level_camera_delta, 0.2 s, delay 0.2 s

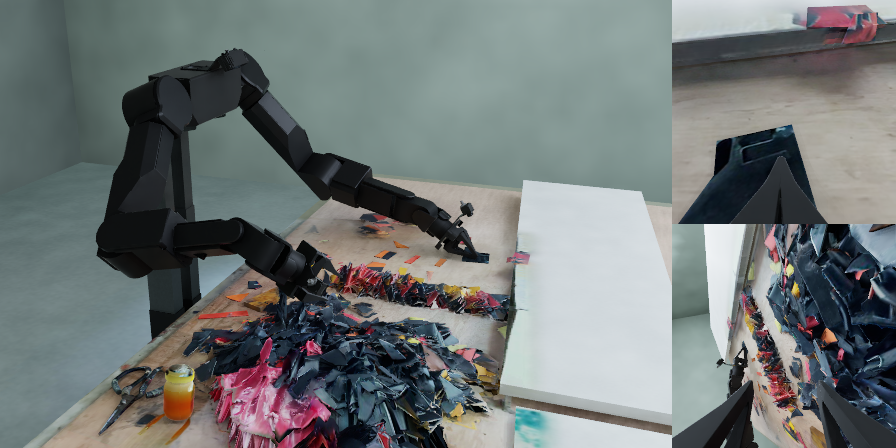R -13 648 1425, 71 59 39, -53 81 -26, 50. L 363 798 1951, 75 56 -37, -44 0 -90, 0. Camera 812, 0 34 94, 100 0 0

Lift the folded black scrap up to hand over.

R510497547504495494501 L473515515502499503500
